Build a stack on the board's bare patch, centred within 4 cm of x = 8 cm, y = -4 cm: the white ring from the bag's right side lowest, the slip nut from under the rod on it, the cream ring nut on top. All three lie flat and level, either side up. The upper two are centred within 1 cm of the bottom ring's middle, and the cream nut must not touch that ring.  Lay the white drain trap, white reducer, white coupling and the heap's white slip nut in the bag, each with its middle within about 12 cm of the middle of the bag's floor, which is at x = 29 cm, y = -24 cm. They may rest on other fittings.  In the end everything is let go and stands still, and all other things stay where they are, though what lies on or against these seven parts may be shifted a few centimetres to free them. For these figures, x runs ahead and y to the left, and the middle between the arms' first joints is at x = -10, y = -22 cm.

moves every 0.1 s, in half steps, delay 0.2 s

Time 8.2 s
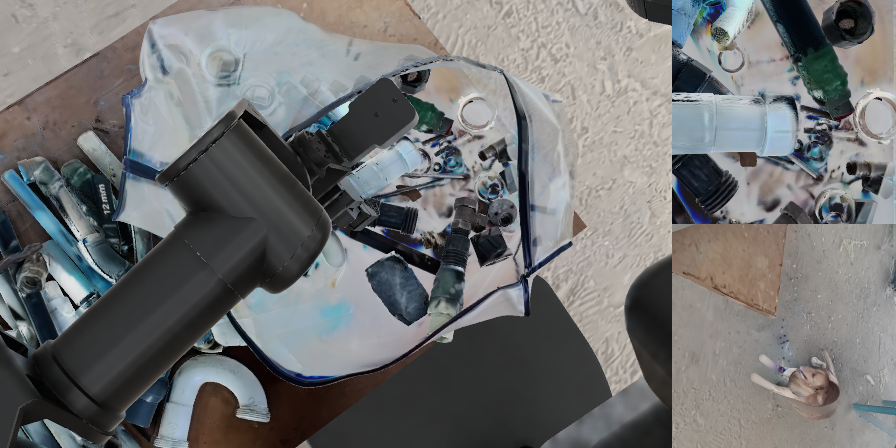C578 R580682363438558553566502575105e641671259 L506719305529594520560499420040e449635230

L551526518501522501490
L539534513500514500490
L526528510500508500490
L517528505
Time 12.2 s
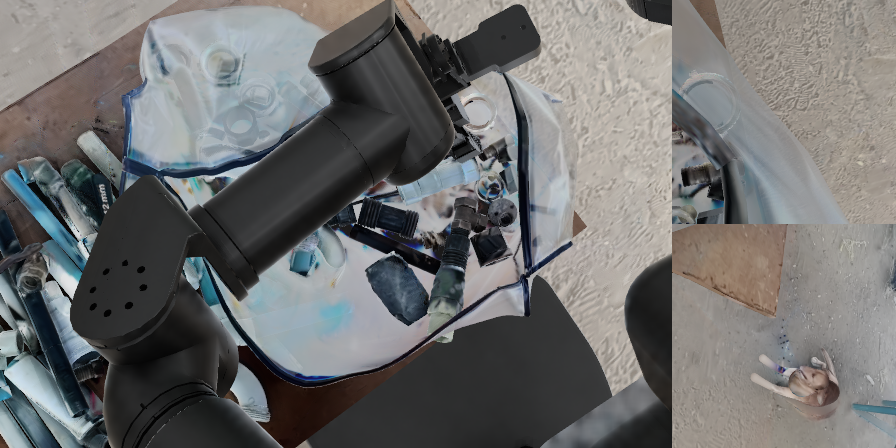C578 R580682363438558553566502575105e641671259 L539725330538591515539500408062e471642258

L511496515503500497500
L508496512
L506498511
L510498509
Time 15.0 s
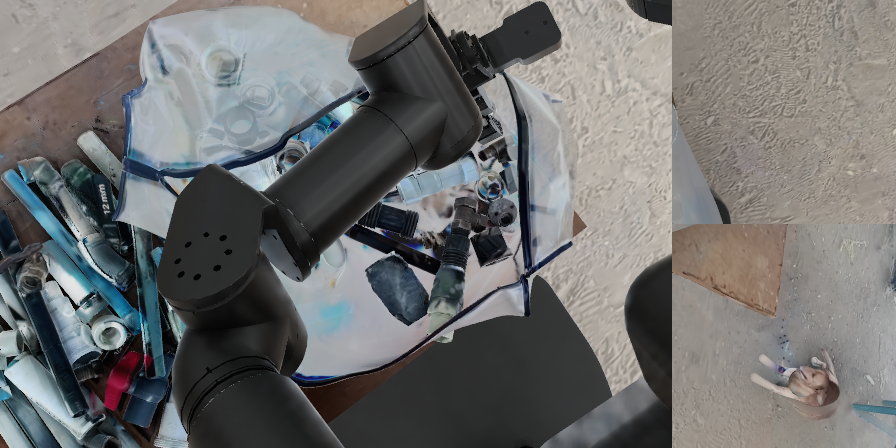C578 R580682363438558553566502575105e641671259 L549737338539590517539500408047e483648262

L500502497499500501489
L501482499
L503462500
L500444503
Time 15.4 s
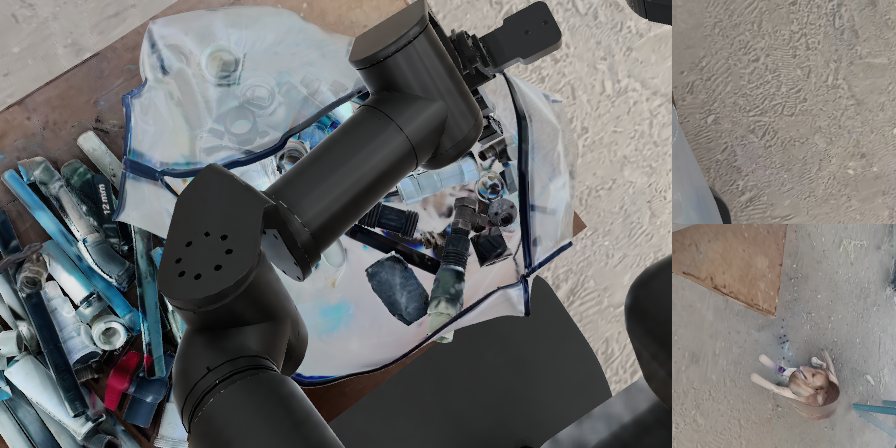C578 R580682363438558553566502575105e641671259 L549737337539591517539500408047e483647263

L496440499
L494446495e478492494
L494452492e483494492
L498474496
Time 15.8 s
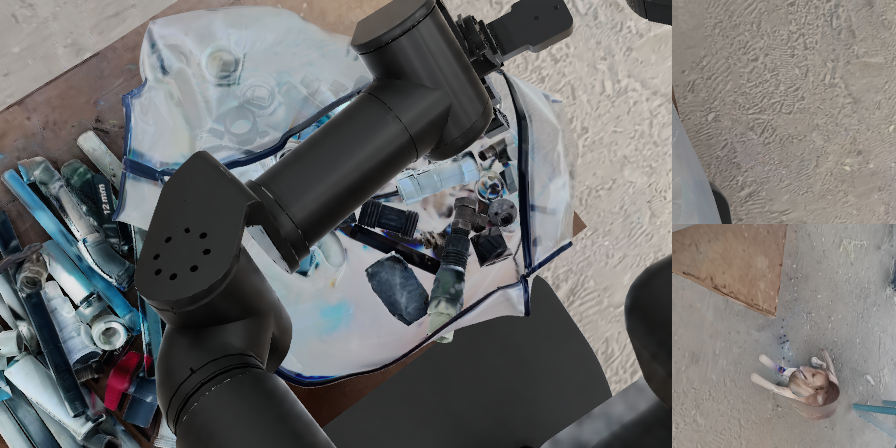C578 R580682363438558553566502575105e641671259 L548727336539591516539500408047e480645263

L501492499
hold
hold
L486498477
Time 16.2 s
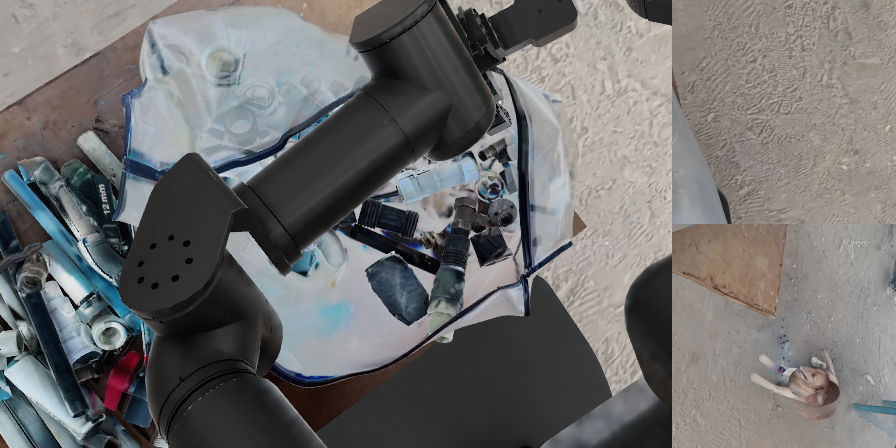C578 R580682363438558553566502575105e641671259 L548723336539591517539500408047e478644262

L475498453
L467502441
L471500436
L468500437
L468498437
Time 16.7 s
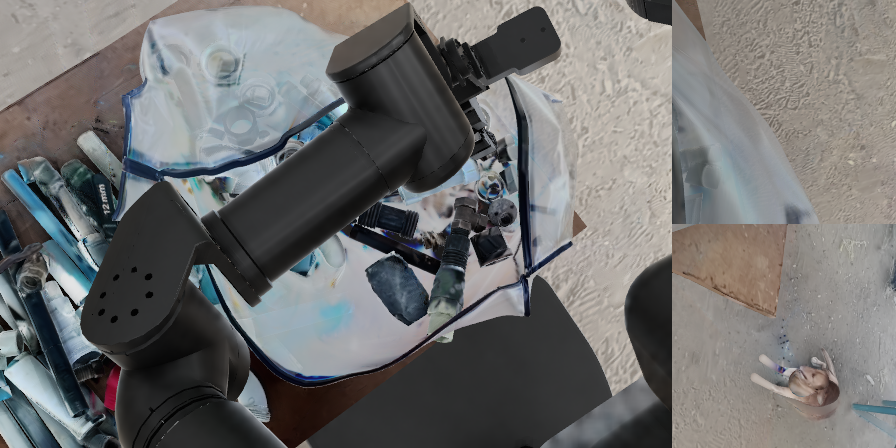C578 R580682363438558553566502575105e641671259 L543723327539591517539500408047e471645255

L468500437
L468500437
L468500434
L468500434
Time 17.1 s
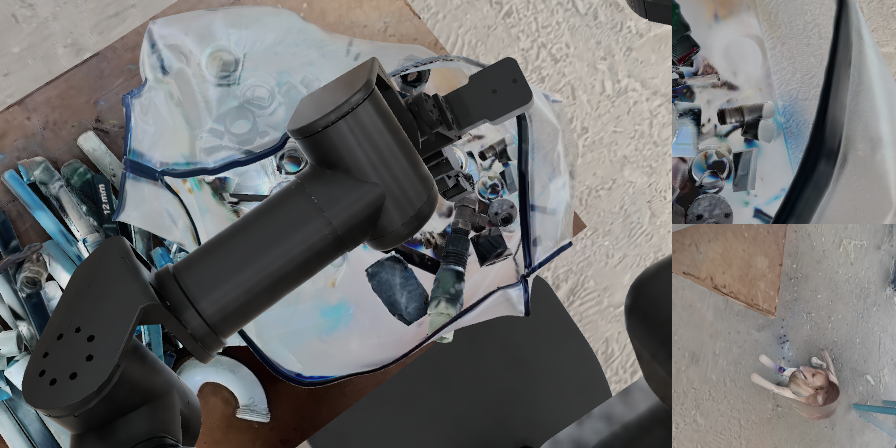C578 R580682363438558553566502575105e641671259 L536722314539591517539500408047e462645245

L468502434e468500434
L469500435e471498431
L471500436
L470498438
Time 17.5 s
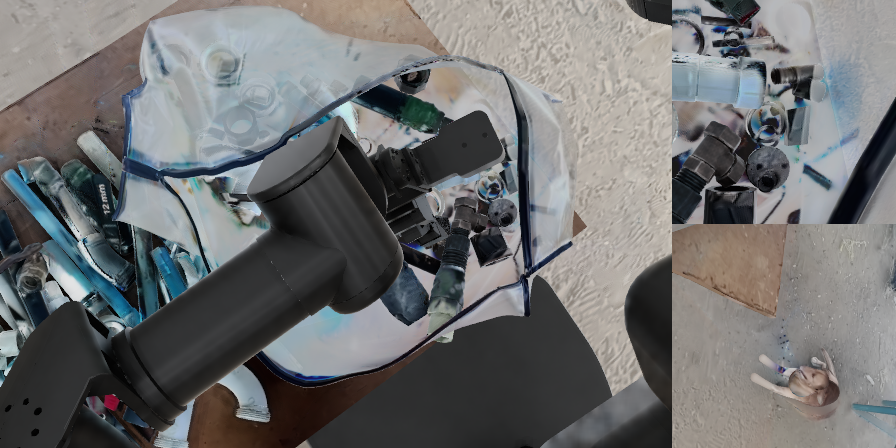C578 R580682363438558553566502575105e641671259 L528722301538591517539500408046e455644232

L468500437
L468500437
L467502435
L467502435
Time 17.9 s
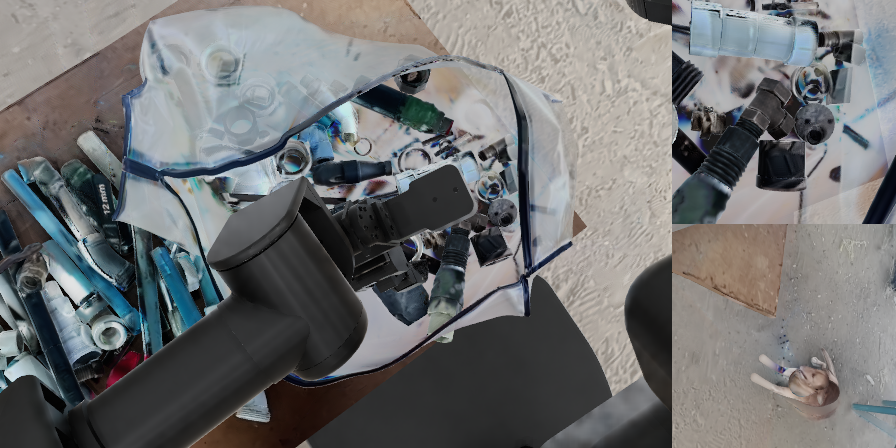C578 R580682363438558553566502575105e641671259 L521722288539591517539500408046e449640219

L468500434
L469500435
L469502435
L468502434
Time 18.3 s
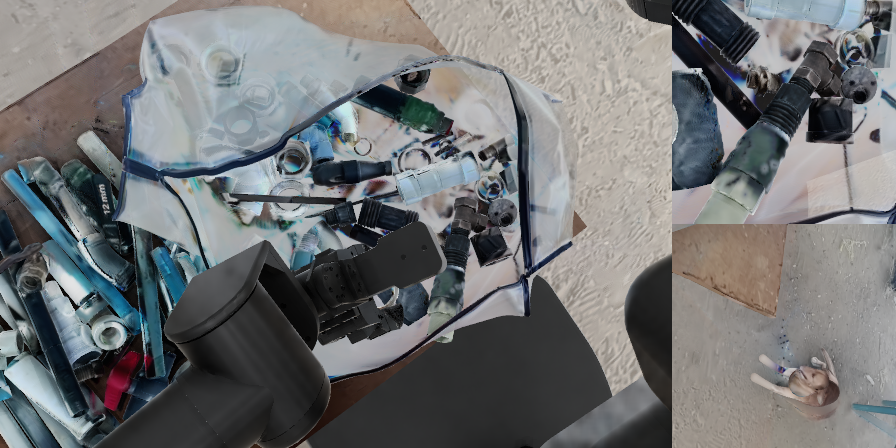C578 R580682363438558553566502575105e641671259 L514722276539591517539500408046e445633204

L468504434
L468508434
L471520436e510468434
L473528441
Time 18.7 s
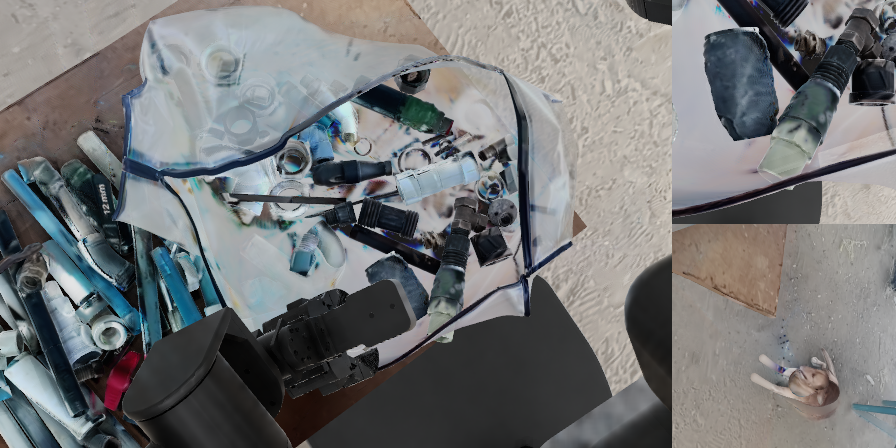C578 R580682363438558553566502575105e641671259 L507722263539591517539501408046e444625190

L484520461
L487526475
L490534481
L489536477
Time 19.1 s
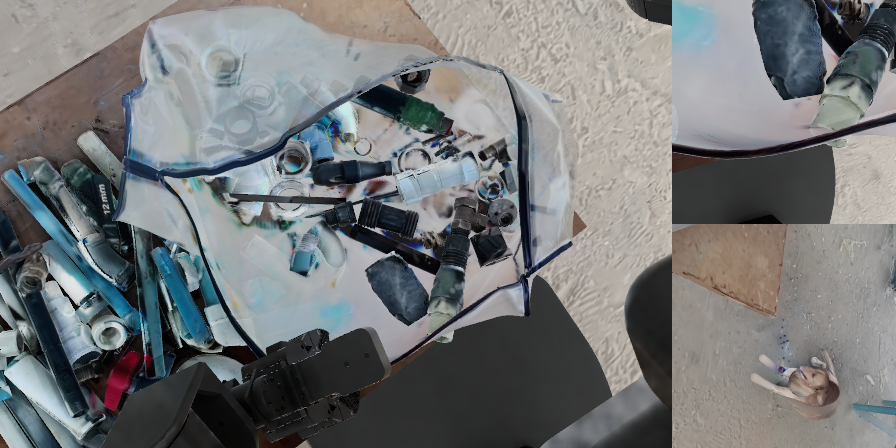C578 R580682363438558553566502575105e641671259 L503726254539591516539500408046e446621182

L493524483
L497520489
L497520492
L498520493
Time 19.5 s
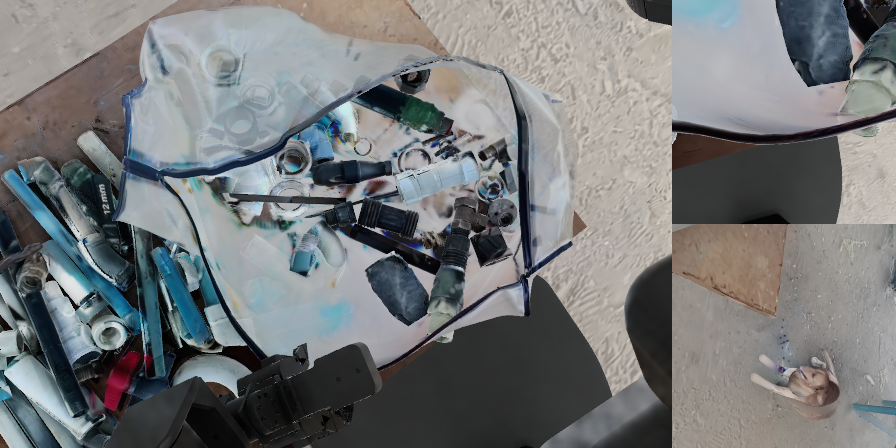C578 R580682363438558553566502575105e641671259 L501732251539591517539500408046e446621181

L500516494
L501508496
L501508499
L501510501
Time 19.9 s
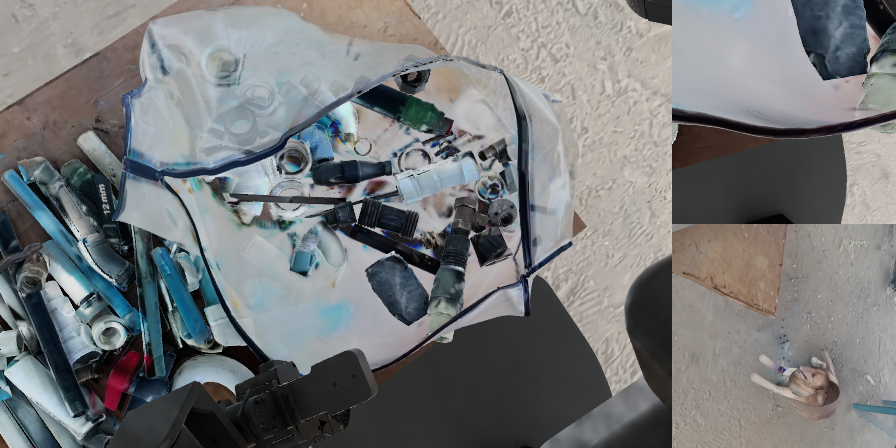C578 R580682363438558553566502575105e641671259 L500735250539591516539500408046e446622181

L503510500
L501510499
L501510499
L501506499500500500518
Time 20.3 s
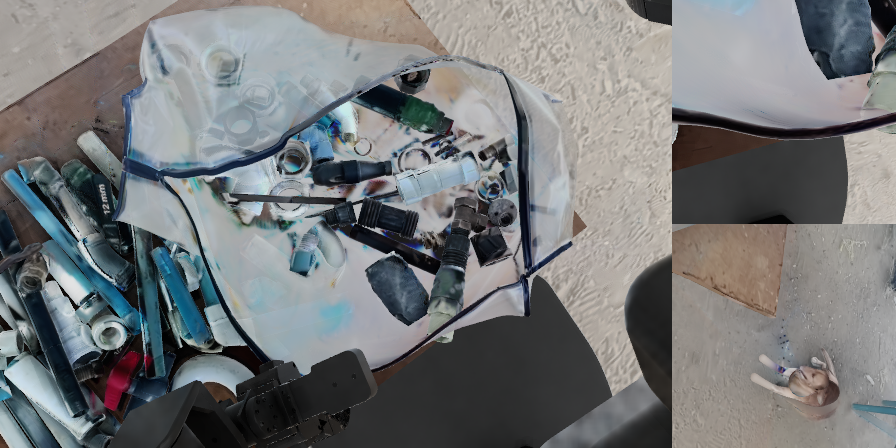C578 R580682363438558553566502575105e641671259 L500737250539591517539500408046e446623182

L503502500500500500518
L503502500500500500515
L503502500500500500506
hold
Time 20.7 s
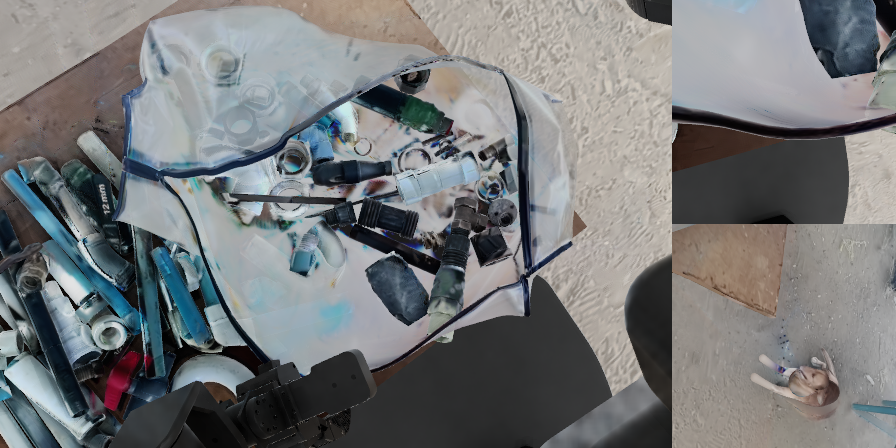C578 R580682363438558553566502575105e641671259 L500738250539591517539500408060e446624182

hold
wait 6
L497474503
L496450507500502500500
L485444529503506500500
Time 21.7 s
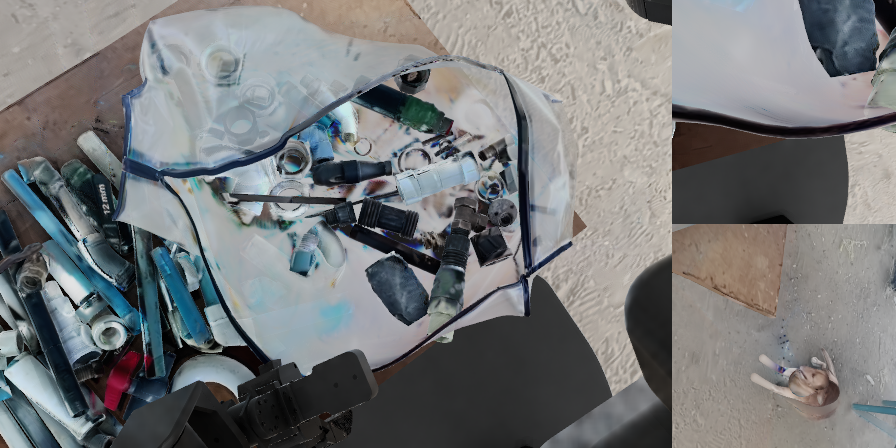C578 R580682363438558553566502575105e641671259 L501737249539591516539500408063e446623182

L478452545503508500500
L472458555503510500500
L474462560503512500500
L469470561501512501500
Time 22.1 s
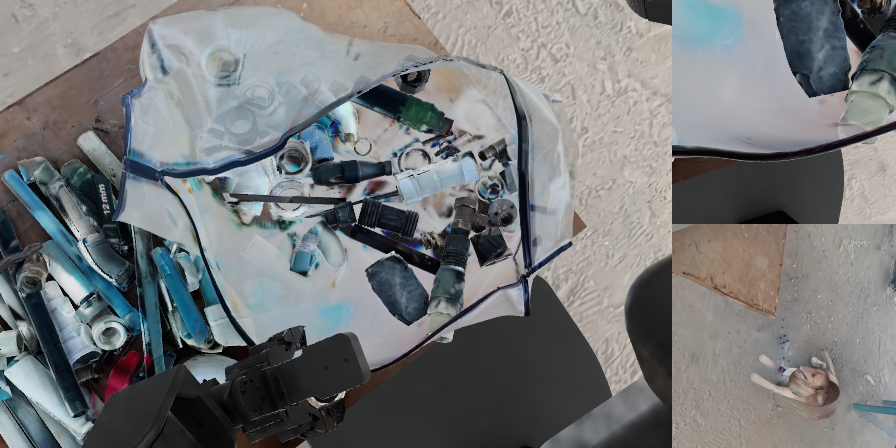C578 R580682363438558553566502575105e641671259 L498728254540591514535499406063e446620182

L470476564501510501500
L468482566503510500489
L468486566503512500489
L468492566501512501482
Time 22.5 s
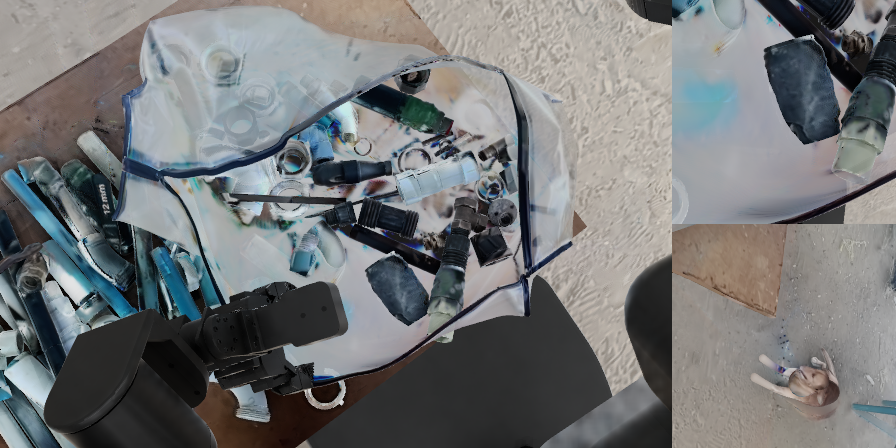C578 R580682363438558553566502575105e641671259 L493723266541591510526499404062e444623188

L467496567501510501487e502534542
L465498566501510501482e504534544
L468500563503510500487
L471500563501510499482
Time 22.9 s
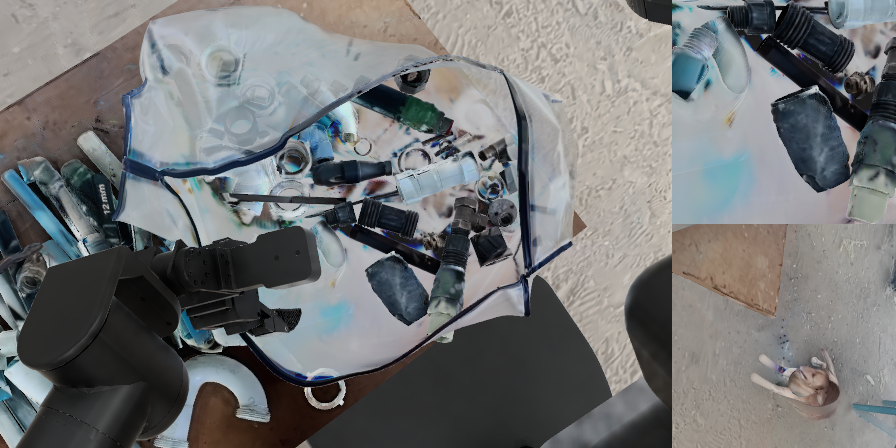C578 R580682363438558553566502575105e641671259 L487722278542591507518499402044e443628197

L468498563501510501487
L477498541501506501492
L481496534501504501487
L481498534500506500489
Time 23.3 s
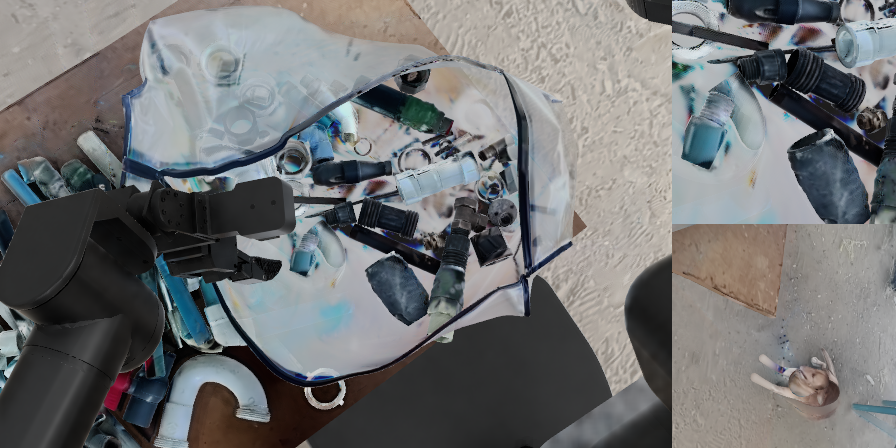C578 R580682363438558553566502575105e641671259 L482722289542591504510500401026e444632207

L482496538500508500492
L485498529
L487496523503502500493
L488496519503504500493
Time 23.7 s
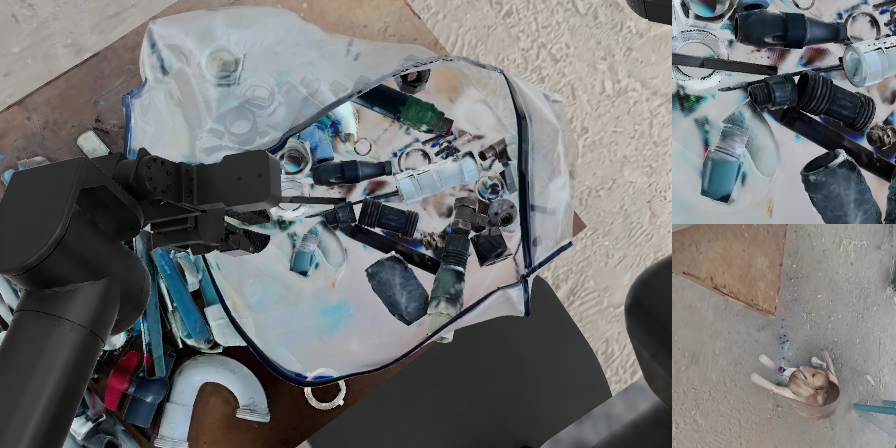C578 R580682363438558553566502575105e641671259 L479722295542591502506499400015e445634213

L490496518
L492496515
L492498512e506510508
L494496513500502500500e505510510
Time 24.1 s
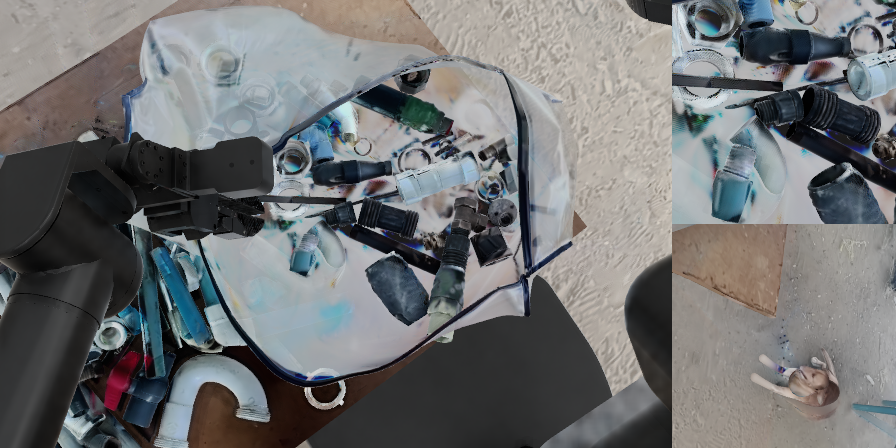C578 R580682363438558553566502575105e641671259 L477722298543590502504500400006e445635216

L496498510
L495498512500502500500
L495498509
L497496506
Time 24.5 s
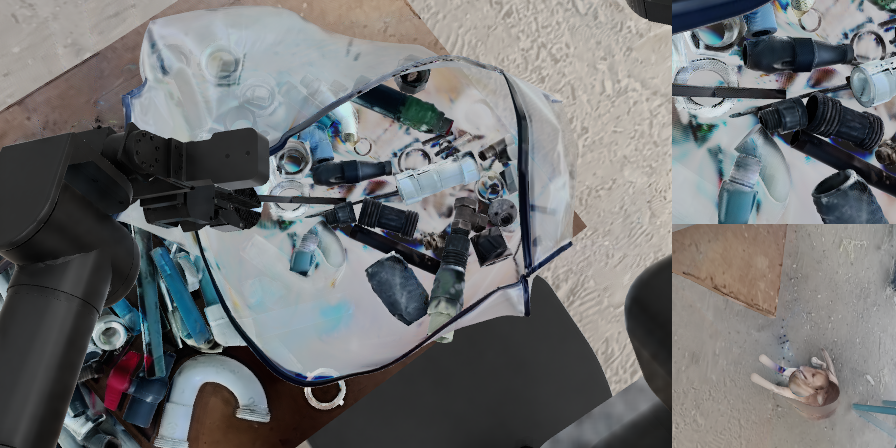C578 R580682363438558553566502575105e641671259 L476723300543590501504500400006e446636218

L497496503
L497496503
L497496503
L499496501
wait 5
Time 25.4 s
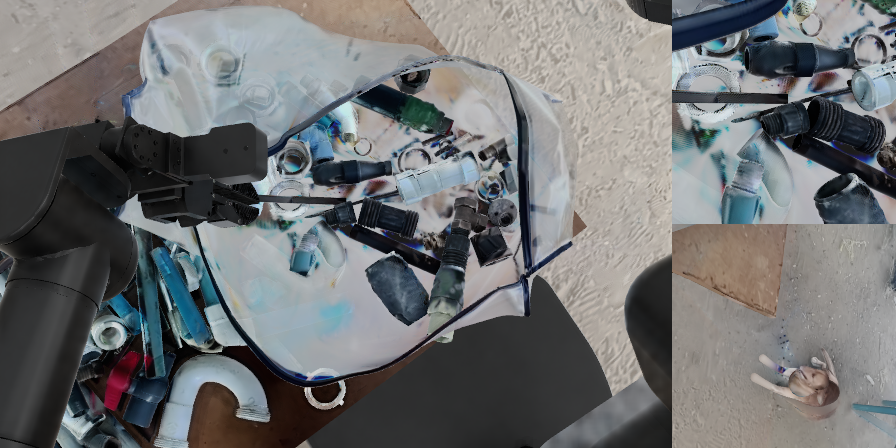C578 R580682363438558553566502575105e641671259 L476722301542591501503500400006e447636219

L520514496
L538526494
L553538486499498499500
L557538487
L543542490
L531544495
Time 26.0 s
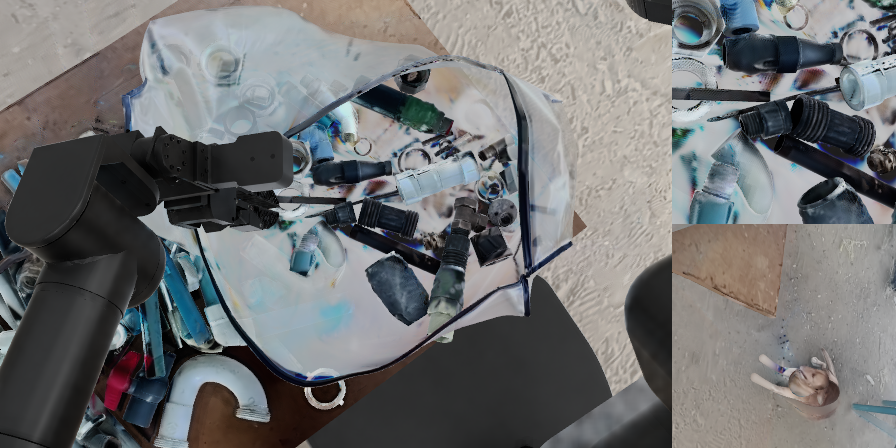C578 R580682363438558553566502575105e641671259 L483727301542591502504501400006e448638219

L514536496
L508524497
L502512507500498500512
L501506514500498500512
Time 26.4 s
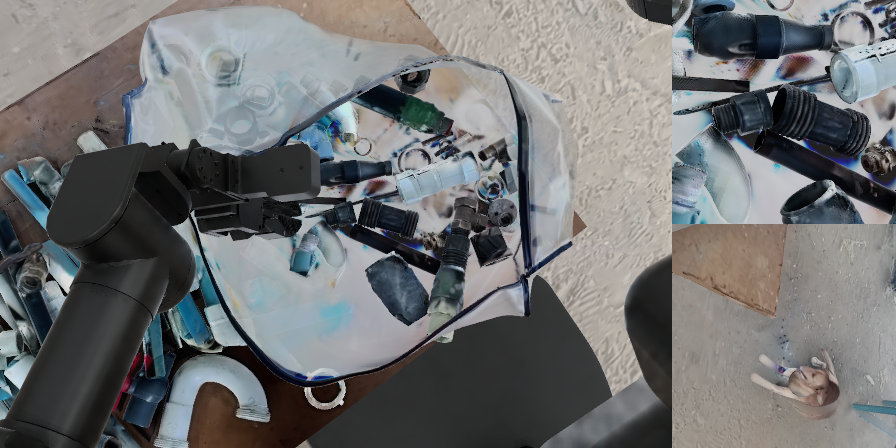C578 R580682363438558553566502575105e641671259 L488733300543590502504500400006e450642220

L501504517500500500515
L500502518500500500510
L499508510500500500506
L500514500
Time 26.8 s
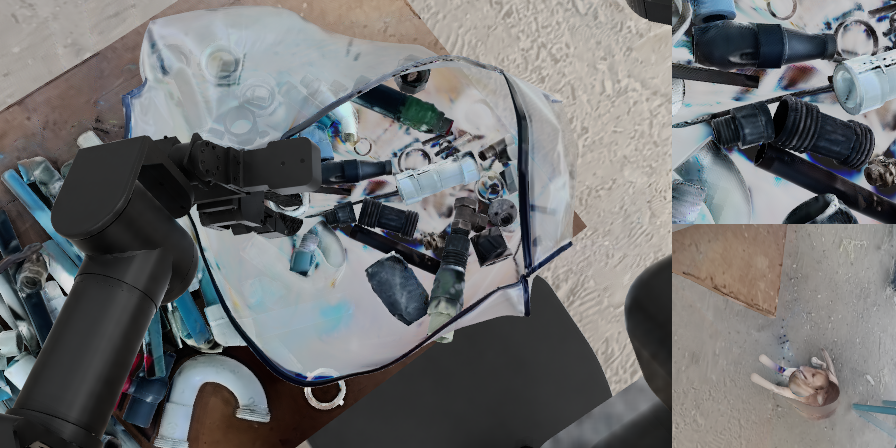C578 R580682363438558553566502575105e641671259 L488735303543590502504500400020e451643222

L500514497
L503514494
L503510497499500501477
L503506497499500501477
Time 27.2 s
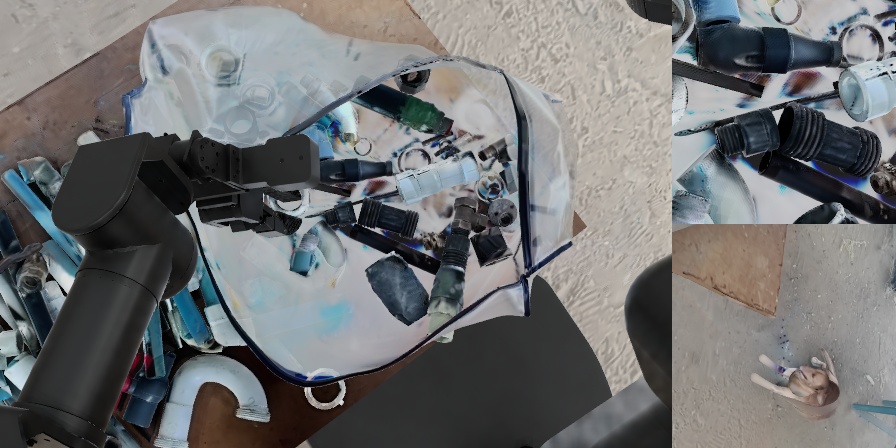C578 R580682363438558553566502575105e641671259 L488736303543590502504500400023e451643224

L503504497500500500485
L501504499500500500491e504508496
L501504499500500500491
L503504497499498499491
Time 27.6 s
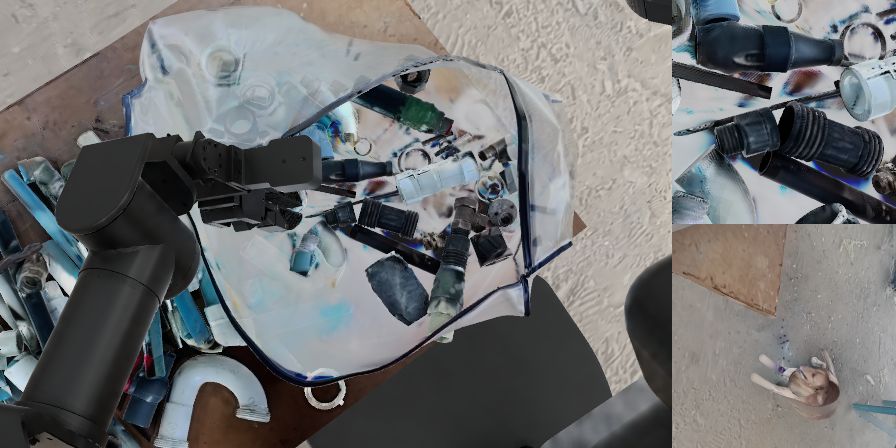C578 R580682363438558553566502575105e641671259 L488737303542591502504500400009e452644224

L497498489
L489494479
L486484477
L489476479
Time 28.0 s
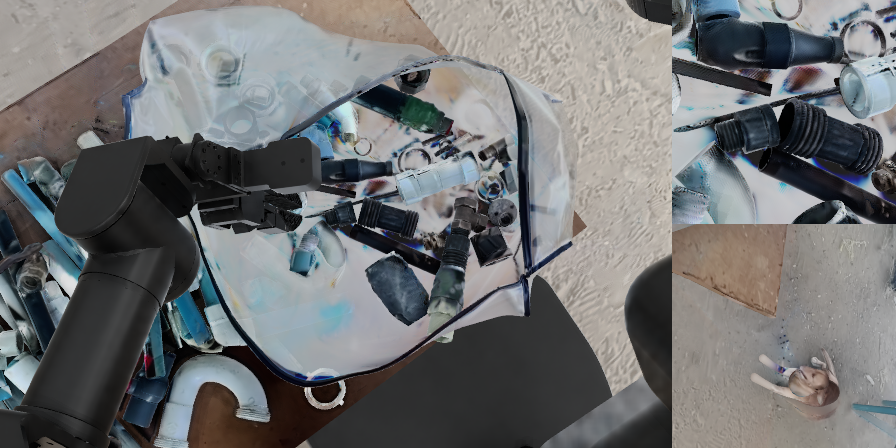C578 R580682363438558553566502575105e641671259 L487737302542591502505500400009e451644222

L491454486
L491436489
L491432498
L491442498
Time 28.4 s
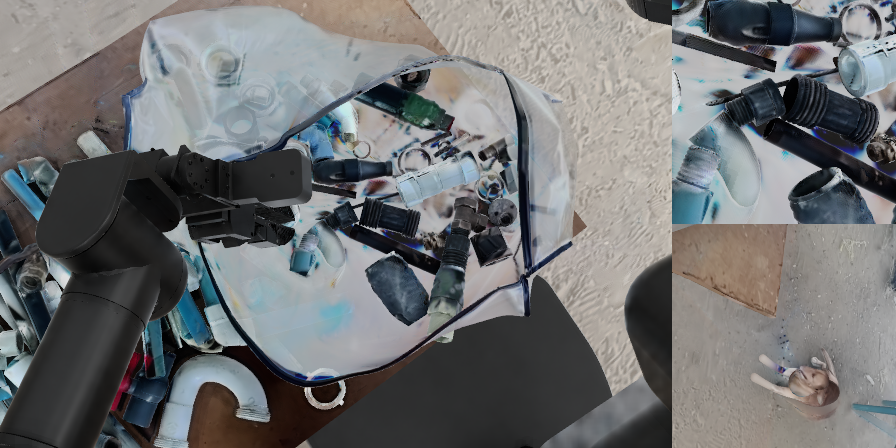C578 R580682363438558553566502575105e641671259 L486730297543590501505499400009e449641217

L494466500
L495486503
L496496502
L496496502
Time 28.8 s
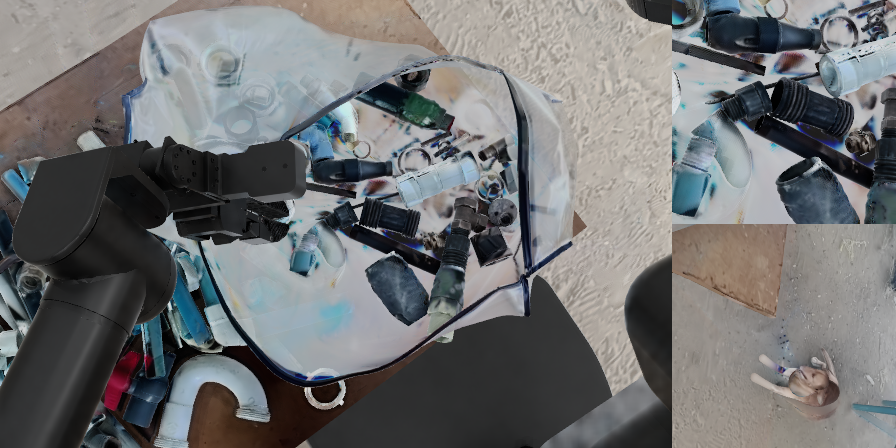C578 R580682363438558553566502575105e641671259 L485722297543590502505500400009e446637214

L496496502
L496496502
hold
hold
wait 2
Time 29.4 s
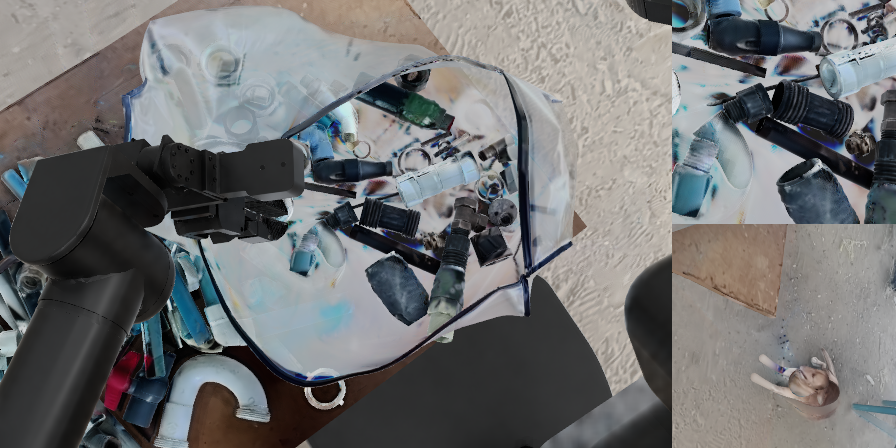C578 R580682363438558553566502575105e641671259 L484721297542591502505500400009e446636213

L509500475
L514500451
L519502437
L523502432
L523500429
L522500431
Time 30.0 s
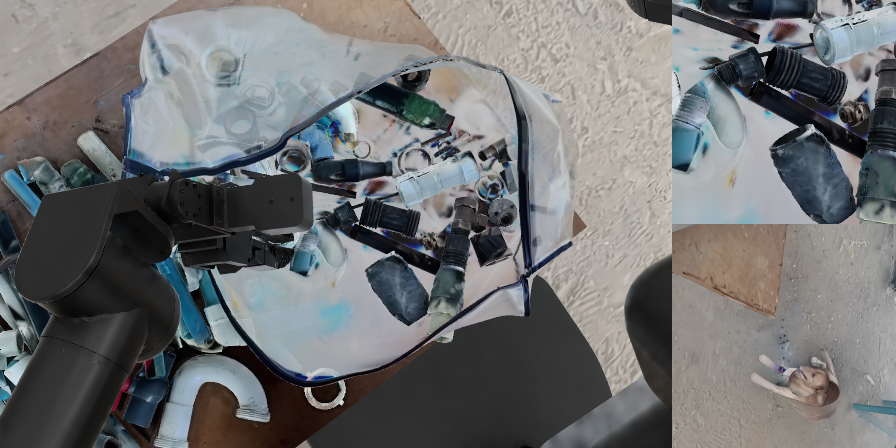C578 R580682363438558553566502575105e641671259 L487721288542591502505500400009e445634206

L522502431
L524502431
L523502429
L523500429
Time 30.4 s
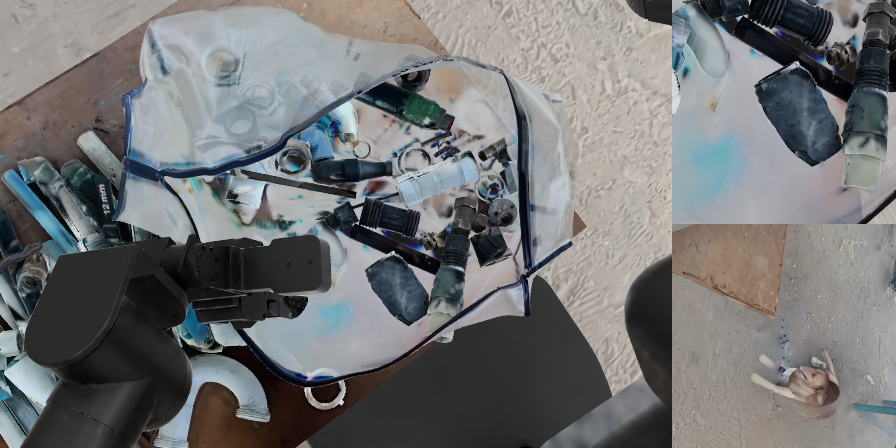C578 R580682363438558553566502575105e641671259 L491721274542591502505500400009e444629195

L523502429
L524504431e509476451
L523510432
L522514436
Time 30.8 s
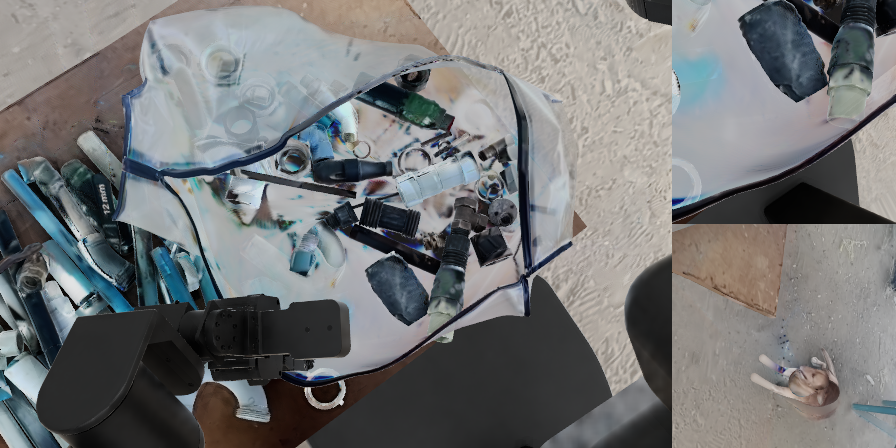C578 R580682363438558553566502575105e641671259 L495721260542591502505500400009e445623186

L515510460
L512520468
L510528474
L510528471
